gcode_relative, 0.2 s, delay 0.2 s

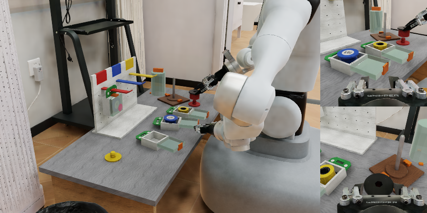R 404 -275 336, 75 33 -57, 40 -91 1, 60. L 290 29 302, 64 -68 -35, -73 -68 0, 40. Camera -23 1165 877, 36 -85 -38, -92 -39 0

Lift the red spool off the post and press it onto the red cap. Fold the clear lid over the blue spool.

T1 G91 G1 X0.3 Y0.2 Z-5.2 A0.0 B0.0 C0.0 S45.5
T2 G91 G1 X4.9 Y-6.0 Z-8.2 A-0.2 B-0.2 C-0.5 S0.0
